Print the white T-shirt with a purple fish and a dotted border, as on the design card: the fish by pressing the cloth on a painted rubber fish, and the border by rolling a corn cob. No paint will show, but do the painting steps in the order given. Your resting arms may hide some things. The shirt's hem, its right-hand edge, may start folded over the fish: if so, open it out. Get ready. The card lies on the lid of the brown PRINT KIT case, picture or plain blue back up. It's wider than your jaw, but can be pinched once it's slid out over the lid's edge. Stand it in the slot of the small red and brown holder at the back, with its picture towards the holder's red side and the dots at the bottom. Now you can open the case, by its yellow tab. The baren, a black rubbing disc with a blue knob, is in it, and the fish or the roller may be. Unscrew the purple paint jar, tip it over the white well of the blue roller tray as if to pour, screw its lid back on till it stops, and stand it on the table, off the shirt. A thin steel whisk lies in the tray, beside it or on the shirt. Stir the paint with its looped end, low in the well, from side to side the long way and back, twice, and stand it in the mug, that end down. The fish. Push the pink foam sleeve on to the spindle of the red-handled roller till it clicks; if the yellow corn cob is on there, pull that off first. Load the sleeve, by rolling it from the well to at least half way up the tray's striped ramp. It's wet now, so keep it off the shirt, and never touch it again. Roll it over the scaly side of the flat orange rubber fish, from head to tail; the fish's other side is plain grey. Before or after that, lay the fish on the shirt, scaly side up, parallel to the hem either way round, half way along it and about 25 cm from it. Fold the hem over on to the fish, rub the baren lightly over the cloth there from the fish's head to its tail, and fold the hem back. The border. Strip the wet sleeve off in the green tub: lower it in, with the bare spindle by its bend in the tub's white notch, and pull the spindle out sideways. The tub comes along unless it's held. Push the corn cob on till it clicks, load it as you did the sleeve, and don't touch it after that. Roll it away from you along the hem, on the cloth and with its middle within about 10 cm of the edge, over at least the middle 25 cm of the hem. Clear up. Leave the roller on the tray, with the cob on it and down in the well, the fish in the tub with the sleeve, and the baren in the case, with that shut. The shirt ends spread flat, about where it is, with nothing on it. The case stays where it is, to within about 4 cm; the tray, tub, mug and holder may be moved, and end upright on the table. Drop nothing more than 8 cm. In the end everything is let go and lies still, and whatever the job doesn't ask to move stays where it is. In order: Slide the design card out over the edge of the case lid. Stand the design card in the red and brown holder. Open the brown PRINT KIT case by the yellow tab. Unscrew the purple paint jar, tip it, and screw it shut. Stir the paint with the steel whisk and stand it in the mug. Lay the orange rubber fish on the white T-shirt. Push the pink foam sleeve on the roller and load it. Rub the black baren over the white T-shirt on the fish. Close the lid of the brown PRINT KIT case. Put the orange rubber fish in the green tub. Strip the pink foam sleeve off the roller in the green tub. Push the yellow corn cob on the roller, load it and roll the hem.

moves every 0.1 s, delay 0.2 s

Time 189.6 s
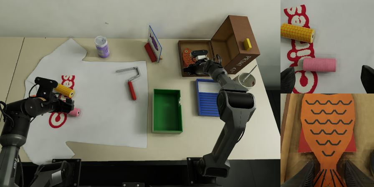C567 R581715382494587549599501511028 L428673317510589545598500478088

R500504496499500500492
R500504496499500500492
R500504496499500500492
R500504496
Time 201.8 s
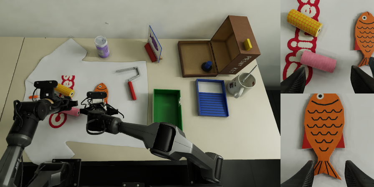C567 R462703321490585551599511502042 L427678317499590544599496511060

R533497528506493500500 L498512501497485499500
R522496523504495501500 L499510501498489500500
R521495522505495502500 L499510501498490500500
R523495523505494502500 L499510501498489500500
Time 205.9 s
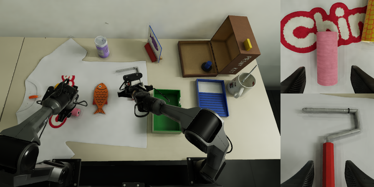C567 R497704348479575563597506525042 L424699318470595509527499596060

R493515515
R493513514
R495511512
R496509510
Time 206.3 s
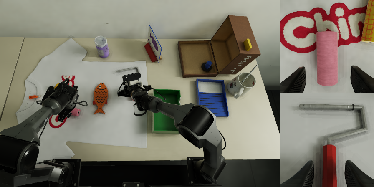C567 R495710352478575563596507526042 L424699318470595509527499596060

R496508510
R496508510
R497509510
R497509509
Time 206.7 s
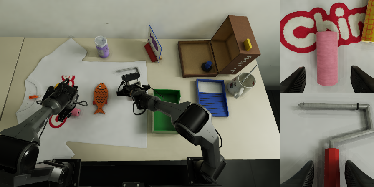C567 R494712353477575563596507526042 L424699318470595509527499596060

R497507508
R498504507
R498502506
R498501505
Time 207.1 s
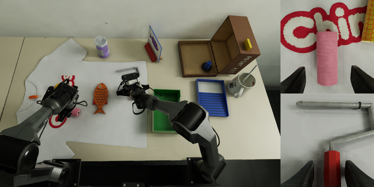C567 R493714355477575562596507526042 L424699318470595509527499596060

R499501505
R499502504
R499502503
R499501502
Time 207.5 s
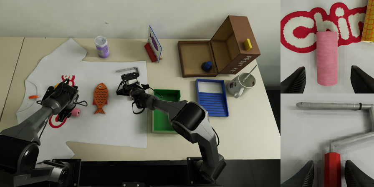C567 R493714355477574563596507527042 L424699318470595509527499596060

hold
hold
hold
hold
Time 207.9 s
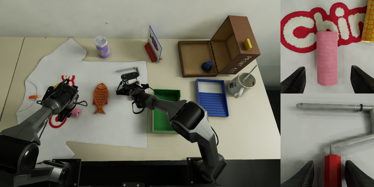C567 R493715356477574563596507527042 L424699318470595509527499596060

R500500500500500500465
R500500500500500500465
R500500500500500500479
R500500500500500500488
R500500500500500500488
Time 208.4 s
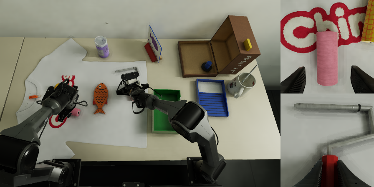C567 R493715356477574563596507527020 L424699318470595509527499596060

R500500500500500500488
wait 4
L499512501
L498522501
L498524501
L497523501
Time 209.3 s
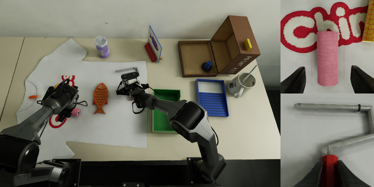C567 R493715356477574563596507527020 L424702318471595507526501597060

L495519502
L495517501501502501500
L496514501
L496512501
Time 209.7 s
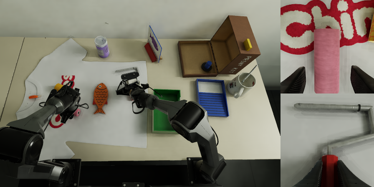C567 R493715356477574563596507527020 L424708318471595508526500597060

L496511501
L495510500
L496510500
L496510500
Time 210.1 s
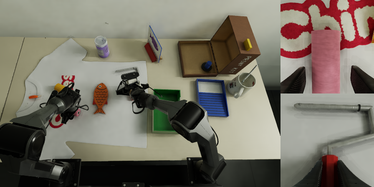C567 R493715356477574563596507527020 L423711319471595509526499597060

L496509500
L497506499
L498503499
L498502499
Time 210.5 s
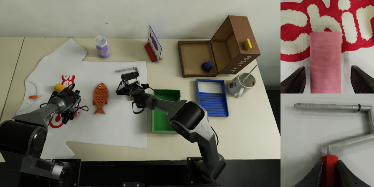C567 R493715356477574563596507527020 L423714319471595509526499597060

L498502499
L498502499
L498502499
hold
